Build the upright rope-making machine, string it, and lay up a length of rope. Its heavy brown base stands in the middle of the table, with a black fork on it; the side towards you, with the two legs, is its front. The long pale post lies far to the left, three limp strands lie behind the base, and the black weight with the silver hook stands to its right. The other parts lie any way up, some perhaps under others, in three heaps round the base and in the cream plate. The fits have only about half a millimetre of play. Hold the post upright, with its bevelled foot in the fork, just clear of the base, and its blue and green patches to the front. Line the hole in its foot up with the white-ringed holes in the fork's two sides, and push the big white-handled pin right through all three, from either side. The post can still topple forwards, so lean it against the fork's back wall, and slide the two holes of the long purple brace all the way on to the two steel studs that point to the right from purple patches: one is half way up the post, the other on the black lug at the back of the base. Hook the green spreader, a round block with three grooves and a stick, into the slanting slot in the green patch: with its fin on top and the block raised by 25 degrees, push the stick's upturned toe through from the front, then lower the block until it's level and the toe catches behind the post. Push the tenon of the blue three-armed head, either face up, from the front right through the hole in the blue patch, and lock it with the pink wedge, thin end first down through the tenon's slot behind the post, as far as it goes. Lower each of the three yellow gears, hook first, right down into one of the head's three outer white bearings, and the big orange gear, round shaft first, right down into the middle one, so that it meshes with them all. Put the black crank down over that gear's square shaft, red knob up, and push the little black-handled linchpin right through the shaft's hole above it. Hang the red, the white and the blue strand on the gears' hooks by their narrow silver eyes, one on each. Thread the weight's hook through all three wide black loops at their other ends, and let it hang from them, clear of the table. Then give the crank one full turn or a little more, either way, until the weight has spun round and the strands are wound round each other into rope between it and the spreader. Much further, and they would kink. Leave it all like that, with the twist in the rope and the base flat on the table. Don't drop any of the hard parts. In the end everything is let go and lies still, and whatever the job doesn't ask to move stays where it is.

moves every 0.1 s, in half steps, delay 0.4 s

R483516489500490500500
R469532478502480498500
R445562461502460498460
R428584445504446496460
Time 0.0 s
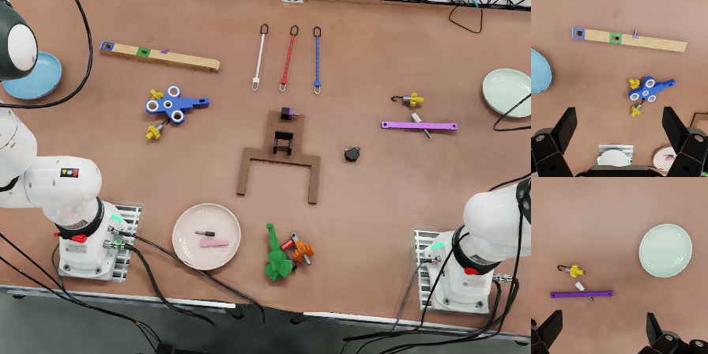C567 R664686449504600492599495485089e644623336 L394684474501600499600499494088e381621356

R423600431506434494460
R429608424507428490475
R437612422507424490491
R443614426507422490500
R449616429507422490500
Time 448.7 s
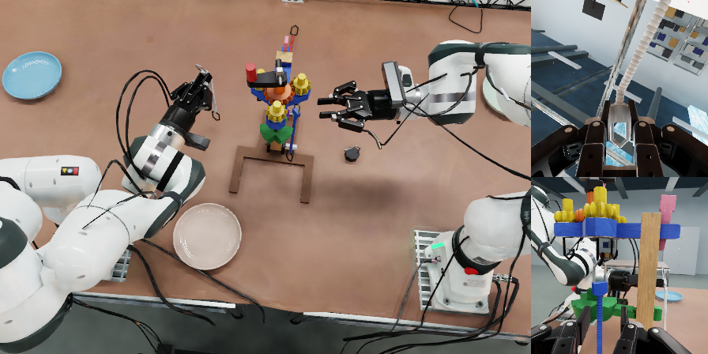C567 R534705381400500492492501600036e631618309 L465714410550489586418528551021e400652266

L579448415510520527490
L570454437507514520490
L560470470505508514490
L554484495501502510490
L534494506499500508490
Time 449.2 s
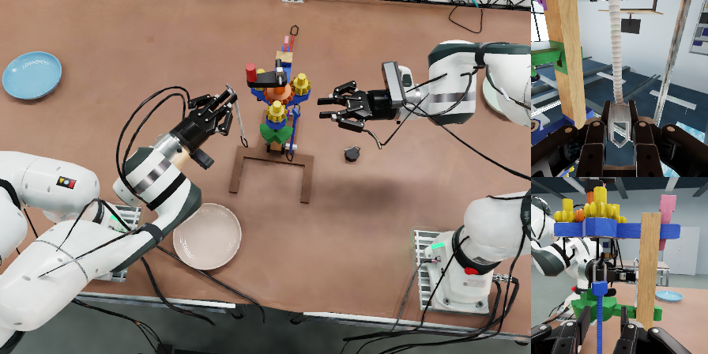C567 R534705381400500492492501600036e631618309 L482706391568493573427505568021e384657258

L519502511496498506490
L508508507494498506490
L504510504494500506490
L502510500492500507490
L502510500492500507490
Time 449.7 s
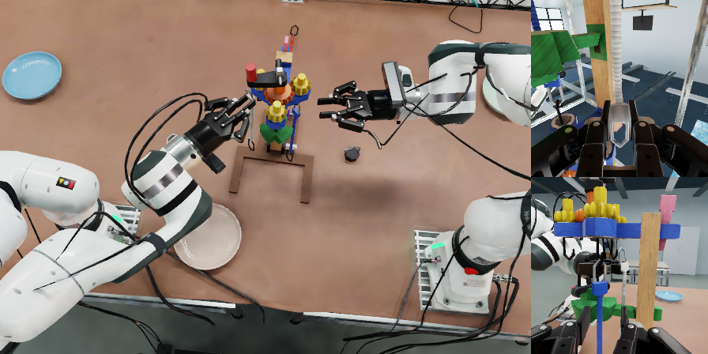C567 R534705381400500492492501600036e631618309 L493700385572492569430498572021e383659257

L502508500492500505490
L502504502494500500490
hold
hold
hold
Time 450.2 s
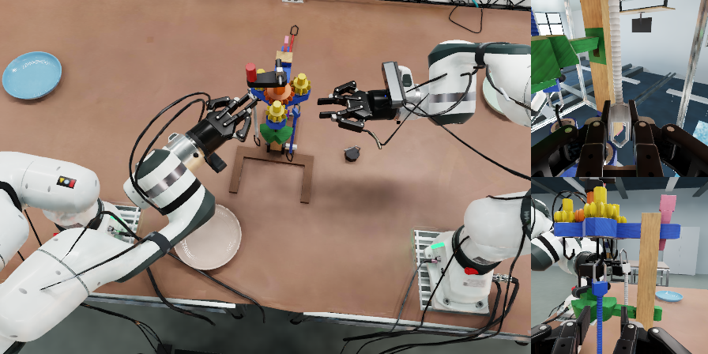C567 R534705381400500492492501600036e631618309 L493701386572495570430496571021e385660257

hold
hold
hold
hold
hold
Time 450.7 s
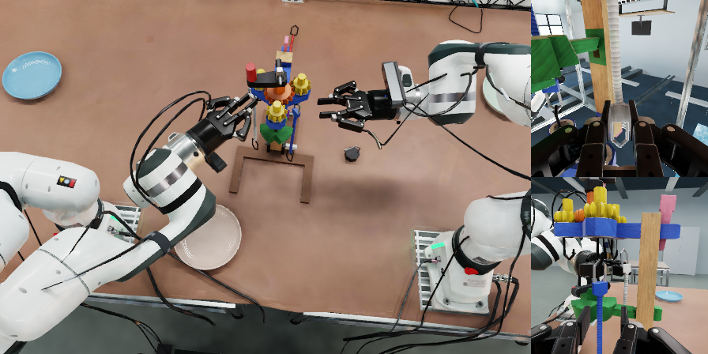C567 R534705381400500492492501600036e631618309 L493701386571496570430498571021e385659257

hold
hold
hold
hold
hold
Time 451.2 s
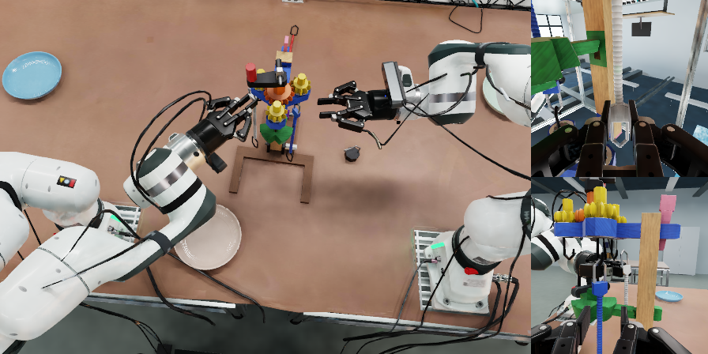C567 R534705381400500492492501600036e631618309 L493702386571497570430498571021e385659257

hold
hold
hold
hold
hold
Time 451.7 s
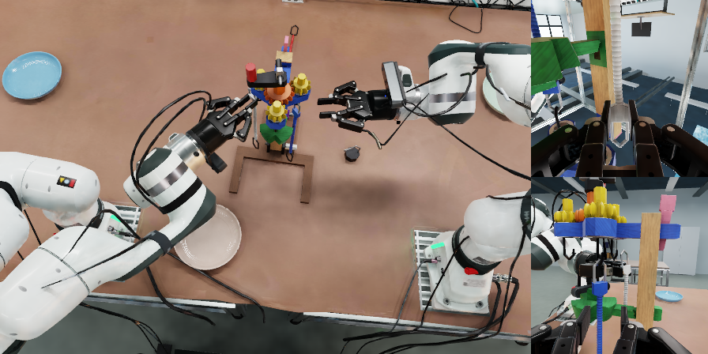C567 R534705381400500492492501600036e631618309 L493702386571497570430498571021e385659257

hold
hold
hold
hold
L508498507
L519498513498500502490
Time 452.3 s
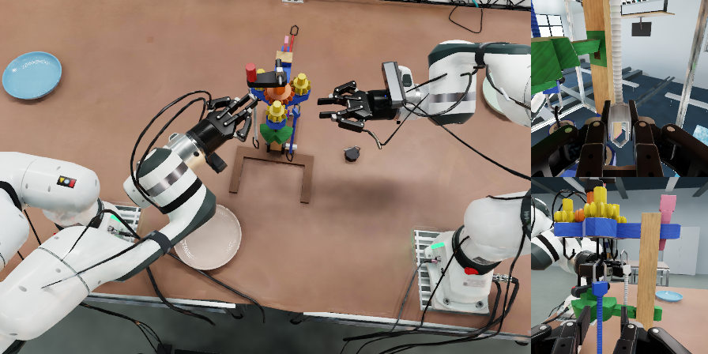C567 R534705381400500492492501600036e631618309 L493702386572496570430498572021e386659257

L527500520
L536502524494500500490
L537504518492500499490e540454535
L539508510492502499490e532456534
L530510502494502500490
L526510492
L519508489
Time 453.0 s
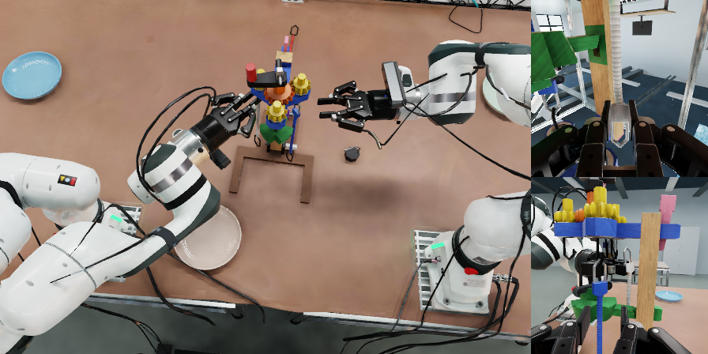C567 R534705381400500492492501600036e631618309 L496700388572496570430498572021e389657259

L517506485
L517504483e496492504
L515506481e496494504
L515508481
L511510483
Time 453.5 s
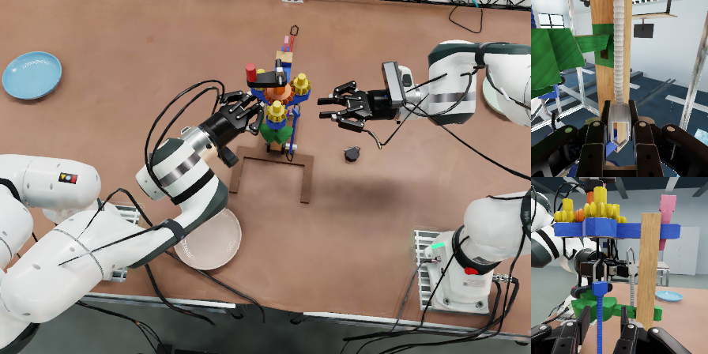C567 R534705381400500492492501600036e631618309 L501700389572497569431501572021e392652262

L505512488
L501512490
L499512490
L499512492
L499512492
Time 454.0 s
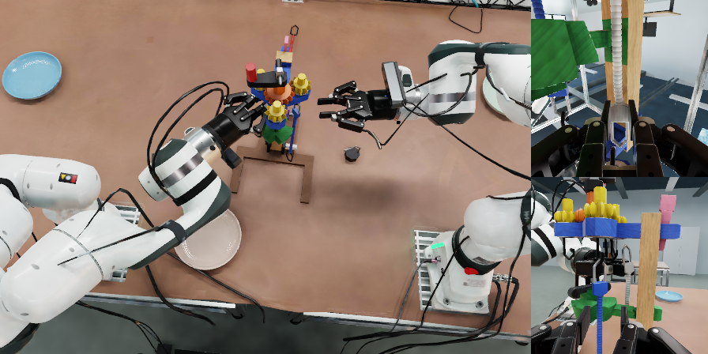C567 R534705381400500492492501600036e631618309 L504699387573497568432499573021e392652263

L499510490
L499508492
L500504494
hold
hold
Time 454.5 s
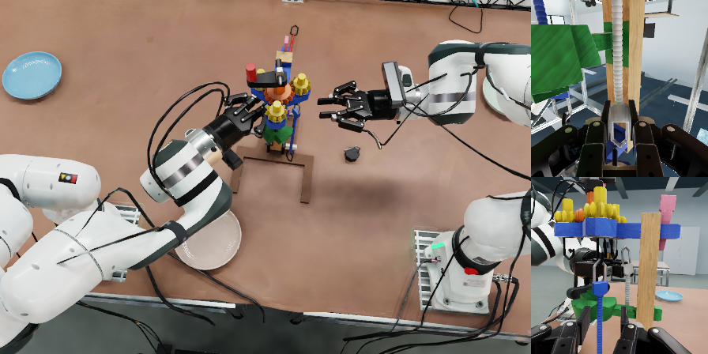C567 R534705381400500492492501600036e631618309 L504700387572498569431499572021e392652263

hold
hold
hold
hold
L494496498
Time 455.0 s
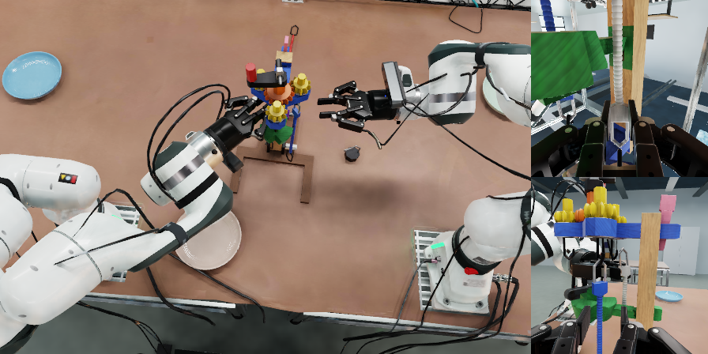C567 R534705381400500492492501600036e631618309 L504701386572498569431500572021e392652263

L492494495498500502490
L490492495
L487488491
L485486489500502504490
L486488493e474490502
L483490491
L481494491
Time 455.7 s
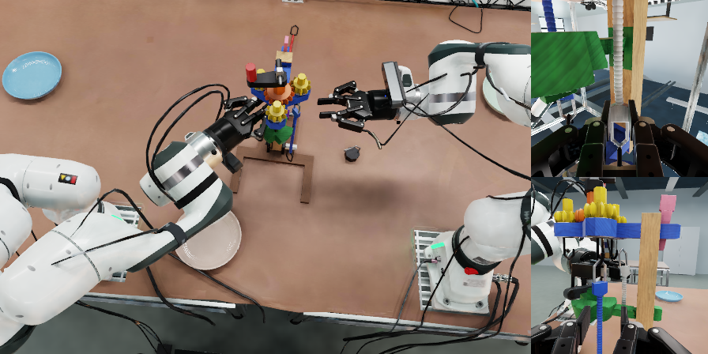C567 R534705381400500492492501600036e631618309 L503700385572500569431500572021e391652263

L479498489
L479498487
L479494487
L477490487
L481490491
